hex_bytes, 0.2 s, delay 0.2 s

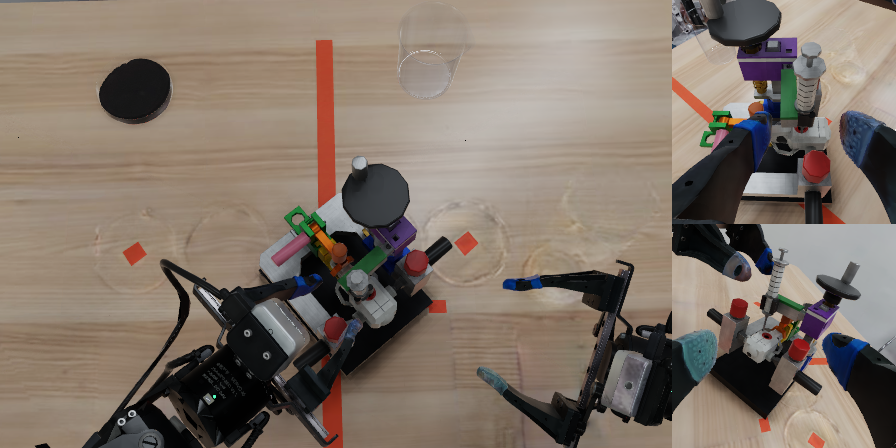R 135 640 112, -95 1 31, 29 -33 90, 70. L 0 648 135, 71 30 64, 66 3 -75, 43. Camera 816, 0 95 30, 100 0 0

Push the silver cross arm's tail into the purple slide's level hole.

7FD7FF87C75071189A4138117746BE74E8B37FB8A1
